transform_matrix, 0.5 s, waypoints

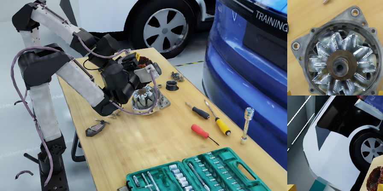R 370 -74 275, 65 73 21, 48 -18 -86, 59. L 357 26 160, 75 -8 -66, -37 -88 -32, 64. Camera 27 -1041 759, 29 80 -52, 94 -34 0
right matrix: 0.584 0.482 0.653 0.370 -0.662 -0.183 0.727 -0.074 0.470 -0.857 0.213 0.275; gripper: 0.059
left matrix: 0.550 -0.365 0.751 0.357 -0.477 -0.876 -0.077 0.026 0.686 -0.316 -0.655 0.160; gripper: 0.064

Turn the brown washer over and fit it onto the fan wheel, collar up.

right matrix: 0.585 0.482 0.652 0.369 -0.661 -0.183 0.728 -0.074 0.470 -0.857 0.212 0.275; gripper: 0.060
left matrix: 0.512 -0.368 0.776 0.356 -0.448 -0.885 -0.125 0.016 0.733 -0.284 -0.618 0.189; gripper: 0.065
